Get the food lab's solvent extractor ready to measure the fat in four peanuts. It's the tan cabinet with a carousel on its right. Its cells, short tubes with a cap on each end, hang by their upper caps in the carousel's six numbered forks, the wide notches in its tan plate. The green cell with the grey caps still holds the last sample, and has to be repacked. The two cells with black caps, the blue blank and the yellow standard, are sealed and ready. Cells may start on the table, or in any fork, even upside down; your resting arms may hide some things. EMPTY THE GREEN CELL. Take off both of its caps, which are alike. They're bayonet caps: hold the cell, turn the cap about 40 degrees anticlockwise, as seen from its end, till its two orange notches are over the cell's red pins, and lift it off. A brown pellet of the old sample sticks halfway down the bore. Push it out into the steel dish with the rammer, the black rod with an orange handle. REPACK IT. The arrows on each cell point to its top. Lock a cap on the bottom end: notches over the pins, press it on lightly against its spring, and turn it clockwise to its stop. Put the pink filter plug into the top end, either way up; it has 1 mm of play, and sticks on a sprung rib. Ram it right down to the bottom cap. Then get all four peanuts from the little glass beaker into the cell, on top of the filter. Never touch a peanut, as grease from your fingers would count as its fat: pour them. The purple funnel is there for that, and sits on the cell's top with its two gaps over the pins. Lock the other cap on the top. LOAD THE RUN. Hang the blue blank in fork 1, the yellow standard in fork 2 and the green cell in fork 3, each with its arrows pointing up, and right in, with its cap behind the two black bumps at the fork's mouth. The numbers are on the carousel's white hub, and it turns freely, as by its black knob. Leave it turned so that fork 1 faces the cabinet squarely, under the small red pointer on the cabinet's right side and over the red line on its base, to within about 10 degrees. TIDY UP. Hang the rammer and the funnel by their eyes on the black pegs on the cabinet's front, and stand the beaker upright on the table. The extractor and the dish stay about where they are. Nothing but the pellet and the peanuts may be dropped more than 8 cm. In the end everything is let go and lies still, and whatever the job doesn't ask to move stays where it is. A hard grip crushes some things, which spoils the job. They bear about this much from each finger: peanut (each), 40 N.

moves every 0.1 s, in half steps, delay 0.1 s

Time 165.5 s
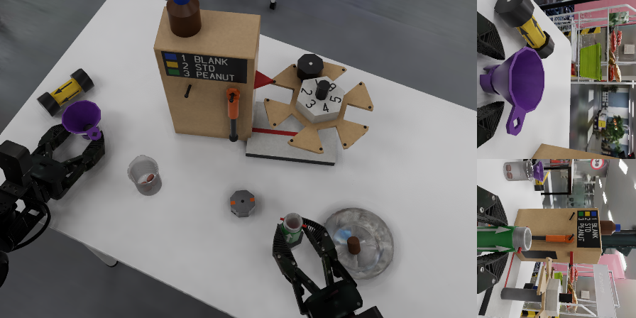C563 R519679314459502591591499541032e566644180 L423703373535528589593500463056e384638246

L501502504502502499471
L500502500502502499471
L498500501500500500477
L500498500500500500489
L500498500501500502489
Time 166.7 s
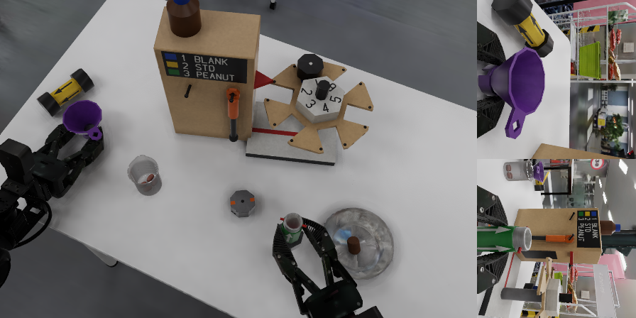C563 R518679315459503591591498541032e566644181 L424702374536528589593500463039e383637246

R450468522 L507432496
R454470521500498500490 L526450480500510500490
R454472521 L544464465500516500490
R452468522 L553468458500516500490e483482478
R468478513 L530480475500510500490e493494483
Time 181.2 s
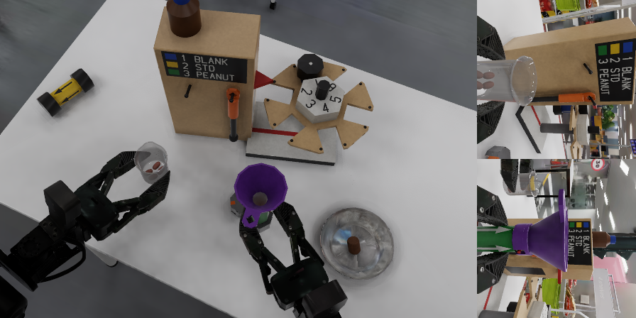C563 R505671321458503591591499542032e562647184 L468680344567520571570511430049e381634232

L576418498522522513490e495500526
L577414500522522513490
L576416498522522513490
L578414495522522513490
L578416495520522513490
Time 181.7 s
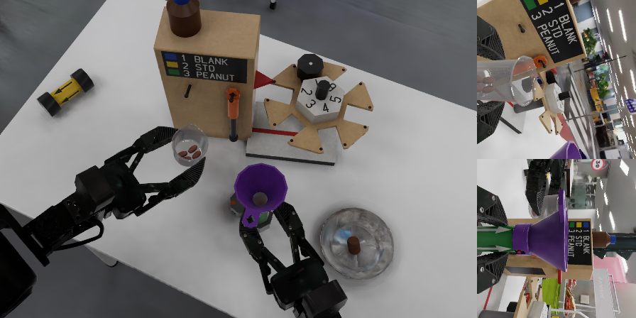C563 R505671321458503591591499542032e562647184 L486662343577518561553533422049e379633241

L578414495522522513490
L573418494522520513490
L569424494520520511490e516508558
L541452497512512505490e513508532
L515476500
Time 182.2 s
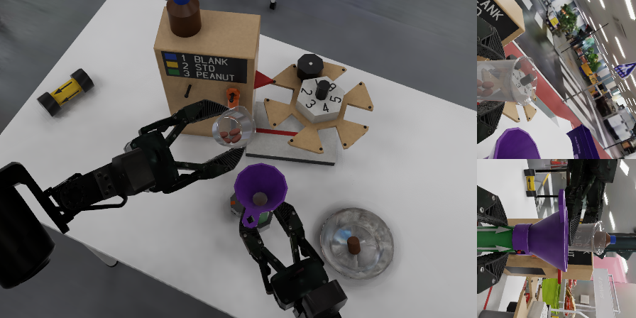C563 R505671321458503591591499542032e562647184 L502645342584518551537550421049e379634253

L502496499
L502492499
L502494501
L502494501
L500496500
hold
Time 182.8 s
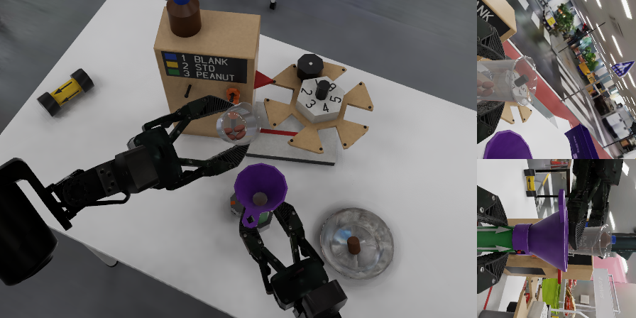C563 R505671321458503591591499542032e562647184 L502645342584518551536550421049e380633255

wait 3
L501496498514500506490
L503492495526502512490
L506494486531504514490
L505496486533502516490
L506498484533502516490
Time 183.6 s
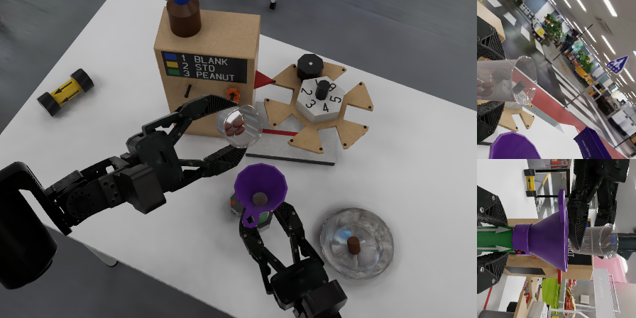C563 R505671321458503591591499542032e562647184 L502642341583514554530570436049e378631256

L506498484533502516490
L508498483533502516490
L508498483533502516490
L506498486533502516490
L506498486533502516490
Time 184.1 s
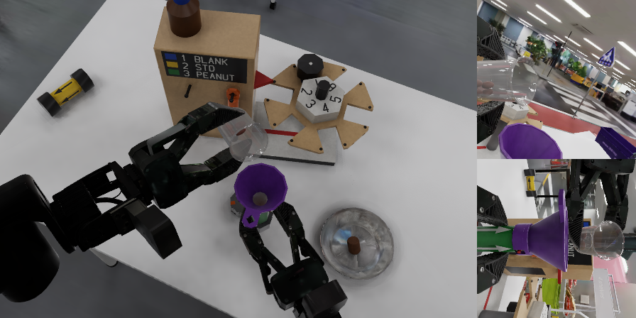C563 R505671321458503591591499542032e562647184 L504641338582507557518591462049e375628258

L506498486533500516490
L508496485533500516490
L508496485531500516490
L507494488533500516490
L507494488533502516490
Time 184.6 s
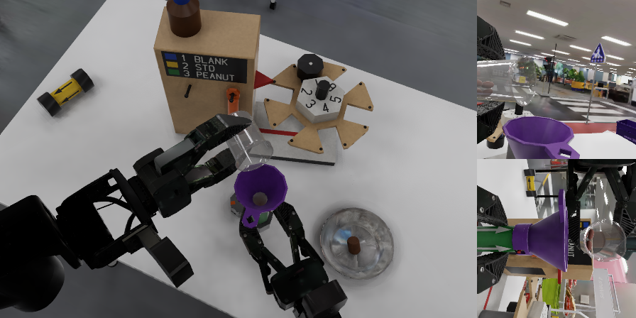C563 R505671321458503591591499542032e562647184 L505638335581501559504600493049e375627260

L505498488531500516490
L504498491524500512490e505508495
L504502493517500510490
L501502498515498508490
L503500495512498507490
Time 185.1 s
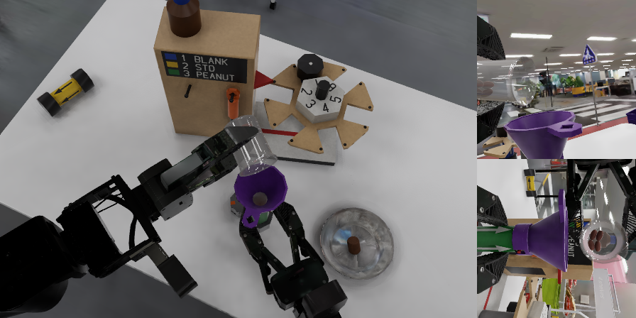C563 R505671321458503591591499542032e562647184 L506637332581496558493599516049e376628260

L503498495512500507490
L503498495512500507490
L503500495514500506490
L503500495514500506490
L501500498512500507490
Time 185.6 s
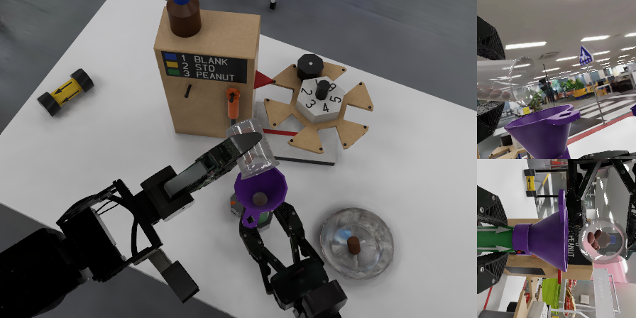C563 R505671321458503591591499542032e562647184 L507636331582494557488595528049e376628260

L501500498512498507490
L501500496512498507490
L503500495512500505490
L503498497512500505490
L503498495514500506490
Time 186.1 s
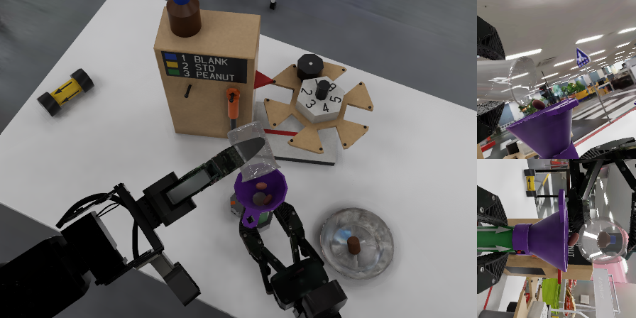C563 R505671321458503591591499542032e562647184 L508635329582491556483590540049e376629260

L503500495512498507490
L503502497512498507490
L503498495512500505490
L501498496512500507490
L501500496514500506490
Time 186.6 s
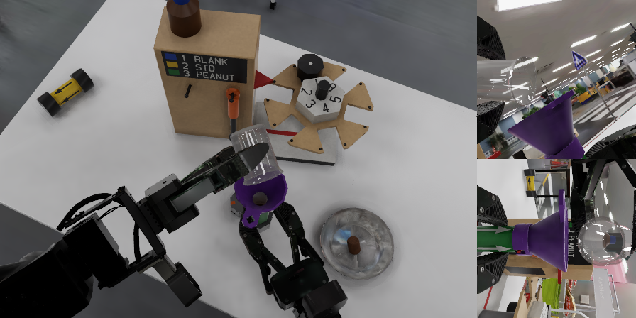C563 R505671321458503591591499542032e562647184 L509634327583489555477583551049e377629260

L501500498514498506490
L503500497512498507490
L503498495512500505490
L501500498507500502490
hold
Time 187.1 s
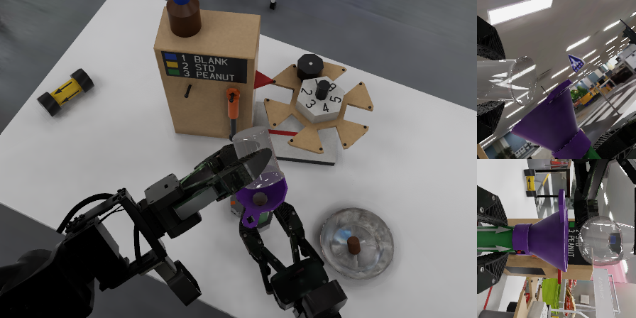C563 R505671321458503591591499542032e562647184 L509633326583487554473576559049e377629260

hold
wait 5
L498504507488500495490
L495506512474500488490
L495502512469500484490
L493504512467500484490
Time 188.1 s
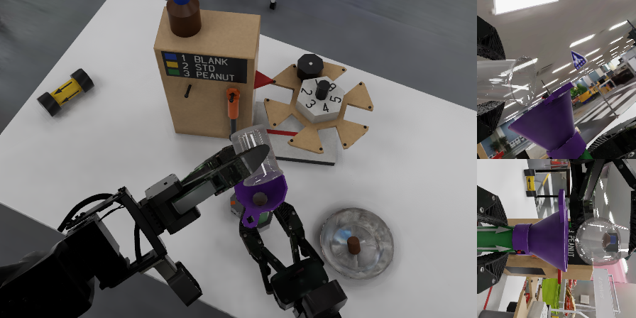C563 R505671321458503591591499542032e562647184 L508635329582490556479586546049e377629260

L493504512467500484490
L493502512467502484490
L493504512467502484490
L494504514467500484490
L493504512467500484490
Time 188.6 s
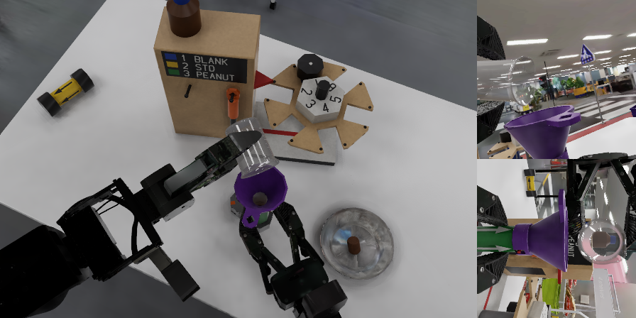C563 R505671321458503591591499542032e562647184 L507637332581497558492598516049e376628260

L493502512467500484490
L493502512469500484490
L495502512467500484490
L494502510466500482490
L494502510466500482490
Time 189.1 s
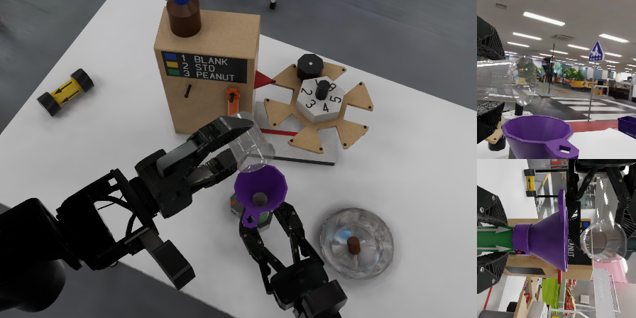C563 R505671321458503591591499542032e562647184 L505639335581504558507598484049e375628259

L493502512467500484490
L493502512467500484490
L493502512466500482490
L493504512467500484490
L494504514467498484490
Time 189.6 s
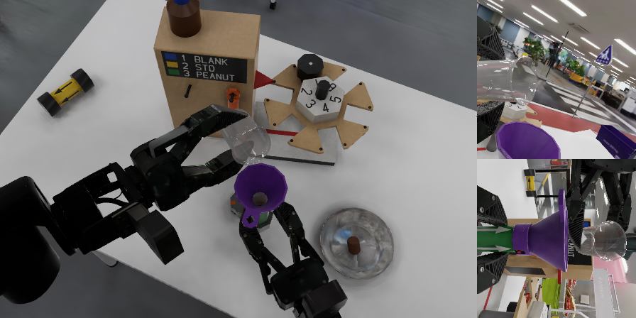C563 R505671321458503591591499542032e562647184 L504641338583510555521586453049e376629257

L495502512467498484490e514518482
L494504510467500484490
L493502512466500482490
L491504513466498482490
L493502512469498484490
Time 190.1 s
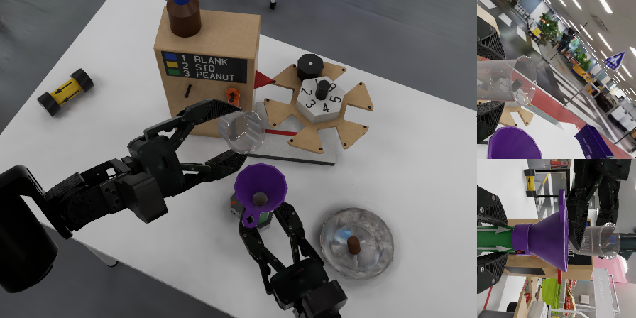C563 R505671321458503591591499542032e562647184 L503643340584515551532563429049e378632253

L473522507472490483490
L453538503477482484490
L462538498483488490490
L462534498490486492490
L453540496491482490490
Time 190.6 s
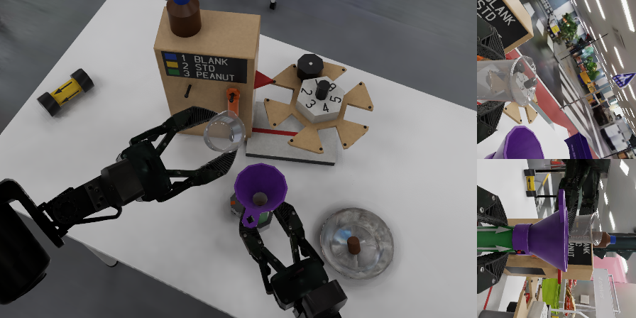C563 R505671321458503591591499542032e562647184 L495649341581515557546545424049e380634243

L445554490487480489490
L443554491487478489490e512502430
L443552491489478489490e517502433
L444554493489478489490
L442554493489478489490
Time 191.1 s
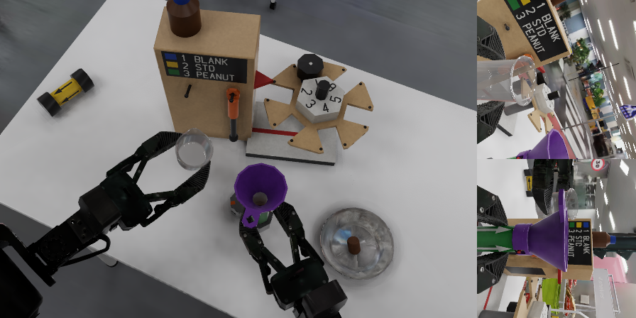C563 R505671321458503591591499542032e562647184 L482663338570513570564531430049e382634228

L443554491487478489490
L443554491487478489490
L444550493489480489490
L442552493489480491490
L442552493489478491490
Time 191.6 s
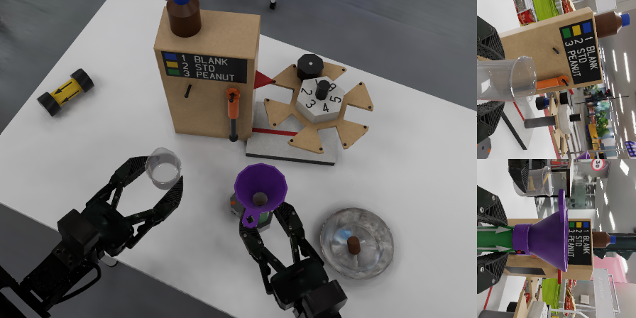C563 R505671321458503591591499542032e562647184 L468676336558515580578517440049e386634218

L443552491487478489490
L443552491487478489490
L444548493489480491490
L464532496494488493490e492496502
L474530497497492497490e487498514
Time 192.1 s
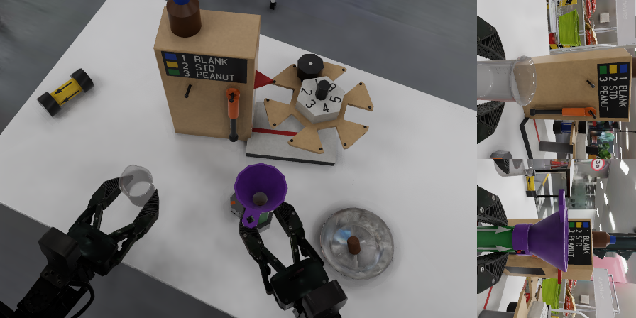C563 R505671321458503591591499542032e562647184 L456687335545518587589504454049e390635213

L484534496497494497490
L487534497495494497490
L487526499497494497490
L492512500
L498512499e486500518
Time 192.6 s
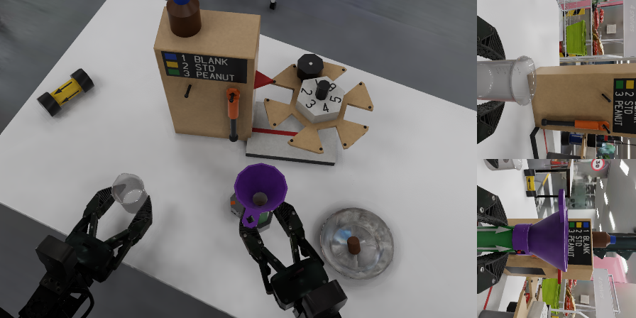C563 R505671321458503591591499542032e562647184 L452695334542520589590501457049e390636215

L500512500e486500523
L502516499
L500512500
L499510502
L500512500
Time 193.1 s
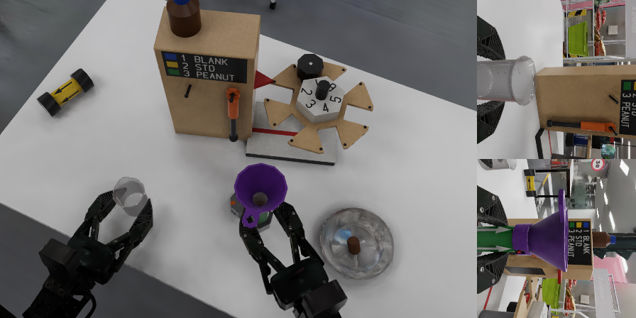C563 R505671321458503591591499542032e562647184 L452698334541519589590501457049e389636217

L500510500
L500504500e492500510
Le491498511
hold
hold
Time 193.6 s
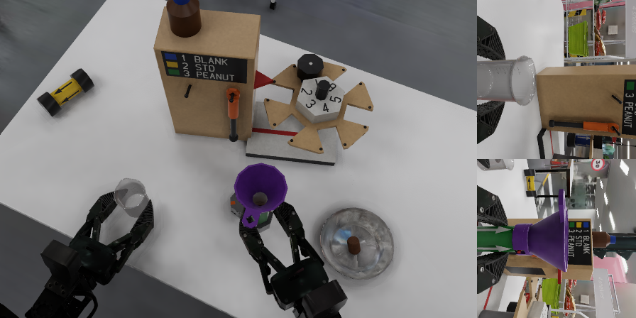C563 R505671321458503591591499542032e562647184 L453699334542519589590501457049e389637219

hold
L498500501500500500519
L498500501500500500519
L500500500500500500516
L500500500500500500507
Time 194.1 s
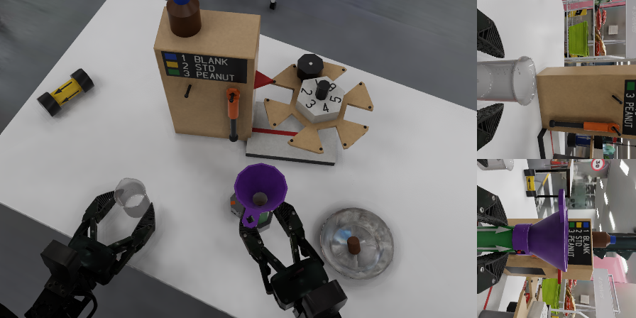C563 R505671321458503591591499542032e562647184 L452699334542519589590501457066e389637219

hold
hold
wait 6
R498492499500490500490 L490484478
R496484499500478500490 L479468454
R502484501499478498490 L476468451
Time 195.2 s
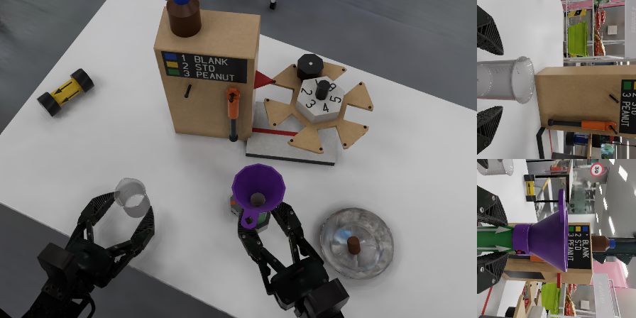C563 R503670320451503587587499549032e564646185 L451696329542519589590501457067e387634216

R507484502499480498490 L475472447502506499490
R502486501500478500490 L471474441505510496490
R505484503502478499490 L468482436503512497492
R507490502501488498490 L501476450505518495500
R507496504 L533464462509524493500
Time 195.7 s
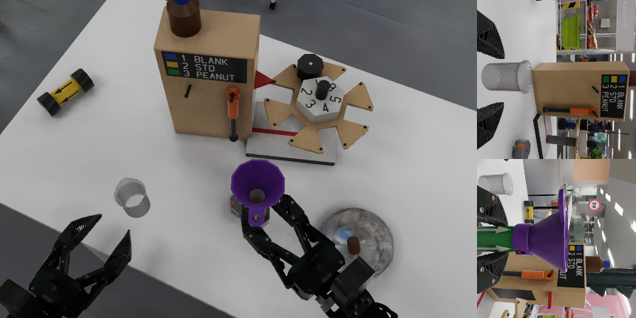C563 R503666320436503577577498564032e569644190 L446689316551514585586499449058e381625211

L533470476509518493500
L540476487505516495500e502504501
L557472497505516495500
L564460505509516493500
L566460500509518493500
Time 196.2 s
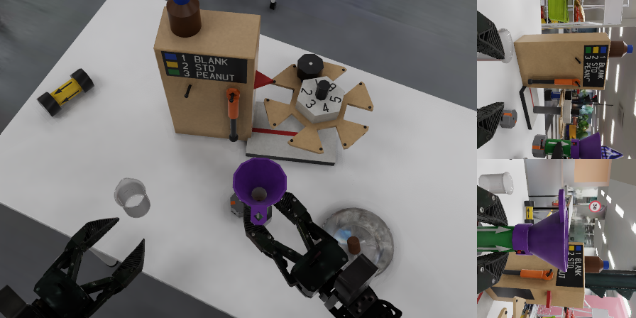C563 R504666320436504577577498564032e570643190 L459680313564505577577498436058e380625213

L568462500509518493500
L568462500507518494500
L566462500506518492500
L566460498508518492500
L566462498509518493500
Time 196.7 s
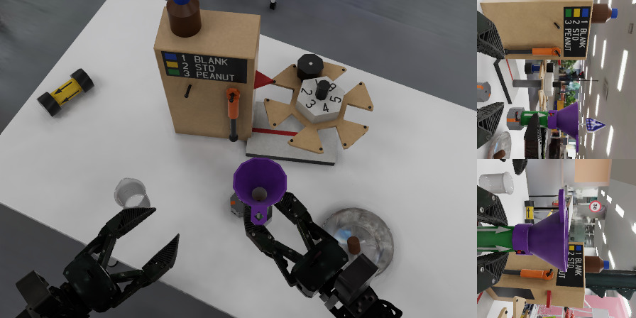C563 R504666320436504577577498564032e570643190 L475671313575497566566498425058e381630218

L566462500509518493500
L565462501507516494500e517524518
L558466499507514494500e518522514
L541472499505510495500
L534480501503510497500
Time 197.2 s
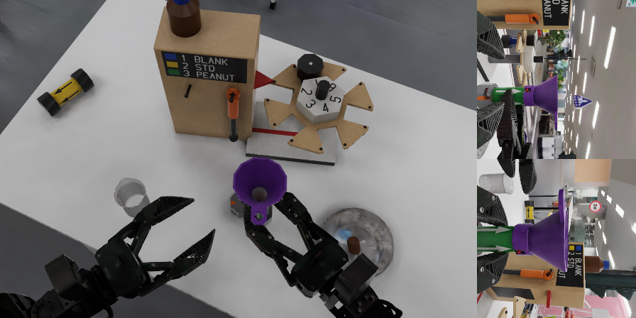C563 R504666320436504577577498564032e570643190 L490663313583489555555500417058e384634224

L531482500503508497500
L527484499503506497500
L522488498503506497500
L518488499501506498500
L515492500
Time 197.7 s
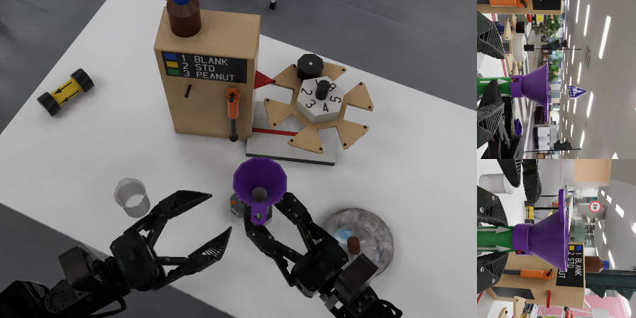C563 R504666320436504577577498564032e570643190 L495660313585486550551501414058e385637227

L514492498502504499500
L514492498
L514492498502504499500
L512492499
L508494500
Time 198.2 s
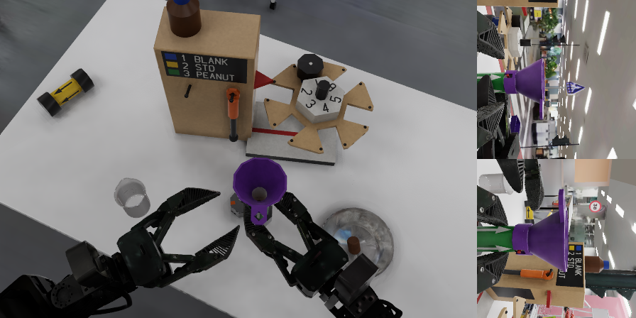C563 R504666320436504577577498564032e570643190 L498658313587485548549501413058e386638228

L504498499
hold
hold
L519498509500504500500
L536496517
L536492519
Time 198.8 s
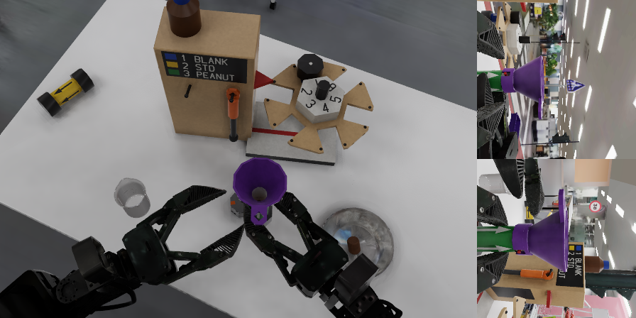C563 R504666320436504577577498564032e570643190 L502658314588486546547501412058e387639230

L526496512499502498500
L520498511
L519498509
L517496508
L514496506
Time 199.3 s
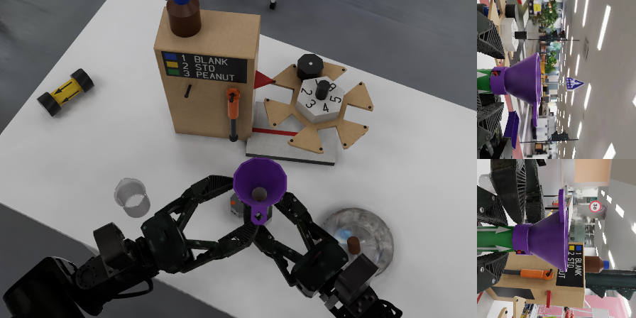C563 R504666320436504577577498564032e570643190 L507657317588485545546501411058e391642233

L512496507
L512498507
L512498507
L512498505
L507498502500500500469
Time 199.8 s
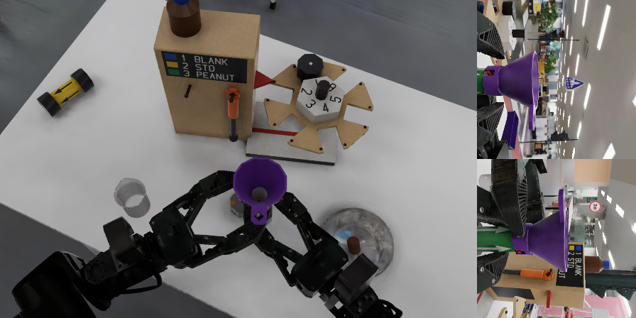C563 R504666320436504577577498564032e570643190 L510656319588485545546501411058e393643235

L502500501500500500469
L502500499500500500476
L502500499500500500489
L502500499500500500489
L500500500500500500489
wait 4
L500484500
L500470500
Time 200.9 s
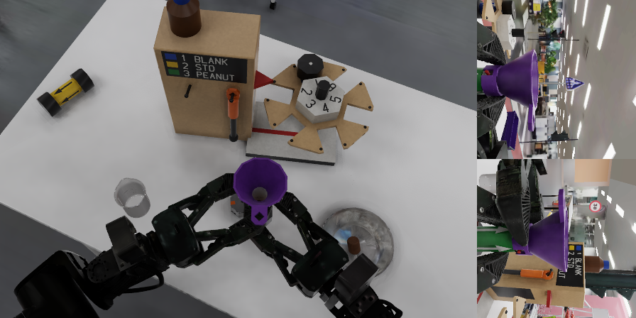C563 R504666320436504577577498564032e570643190 L511656319588486545546501411039e392643235

L493454506498502501490
L487448512496504501490
L461438533488510508490
L443432551477514515490
L440424554480516516490
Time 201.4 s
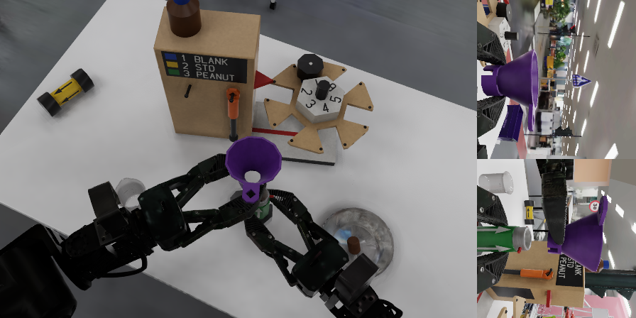C563 R504666320436504577577498564032e570643190 L504644325591496541540491409039e383637240

L447428548481516514490e444440559
L467458530455508494490e480476526
L487478514429498476490
L499494502419496470490
L499492504419494470490
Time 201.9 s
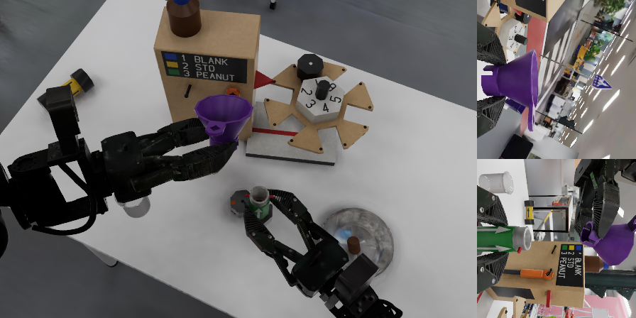C563 R504666320436504577577498564032e570643190 L498635330594505533530444423039e375630249

L498496507417494471490
L497496505419496468490
L495498505419496468490e521522492
L497502505417496471490e522522490
L486524516445498488490
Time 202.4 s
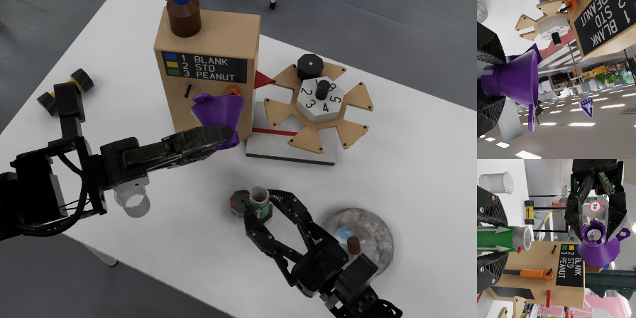C563 R504666320436504577577498564032e570643190 L498635330594505533509401489039e378633250

L478552525473504507490
L483542519488504510490
L483540519488506510490
L476556519482508511490
L474552526484506511490
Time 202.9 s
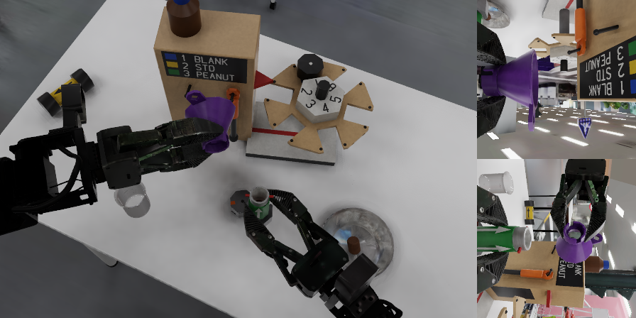C563 R504666320436504577577498564032e570643190 L492647335595517527515401506039e377630256

L477552523484506511490
L479550522486506510490
L479546520486506510490
L485532514490504509490
L487526514493502506490
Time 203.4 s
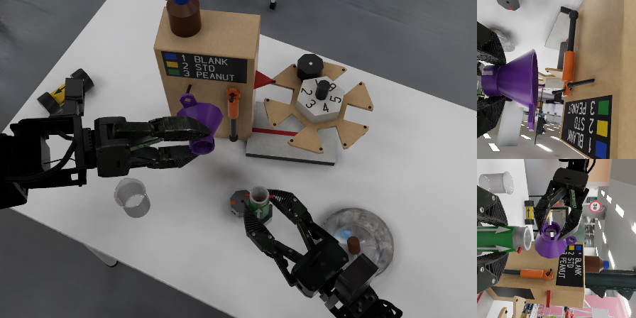C563 R504666320436504577577498564032e570643190 L488658340594527520524404517039e376626265

L490524509493502504490
L490522509493502504490
L492516508495502504490
L494514508497502503490
L493512506497502503490
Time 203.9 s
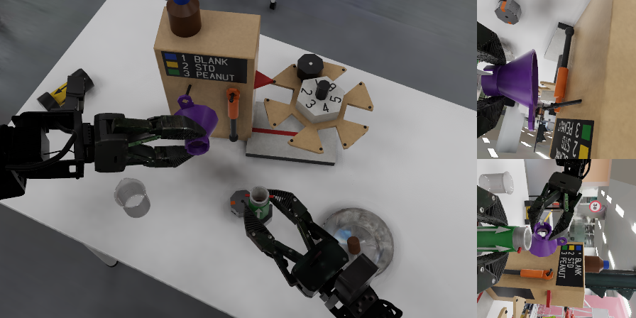C563 R504666320436504577577498564032e570643190 L486663342594530516527406522039e377625270

L493512506497502503490
L493512506497502503490
L495510505497502503490
L497506503
hold
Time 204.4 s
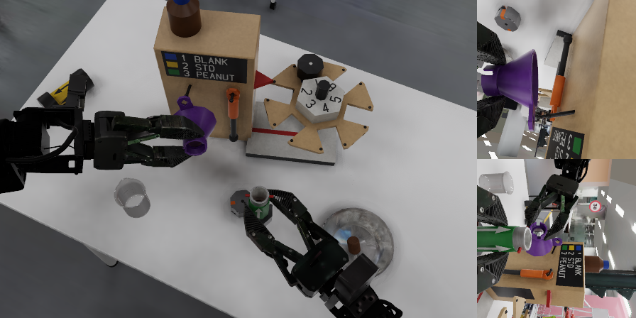C563 R504666320436504577577498564032e570643190 L485665343593533514529407524039e378625272

hold
hold
L497502503
L497502505502502501490
L500506515
L503508524
